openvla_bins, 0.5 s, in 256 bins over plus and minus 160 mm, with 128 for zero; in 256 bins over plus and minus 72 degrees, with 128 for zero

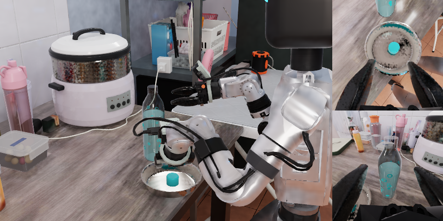R 27 -41 1102, -99 15 8, 1 -38 92, 77. L 14 136 952, -9 47 88, 99 -9 14, 55. Camera 597, -1 -92 -39

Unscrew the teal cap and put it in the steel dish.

128 128 128 128 128 128 255 125 124 118 131 128 128 184
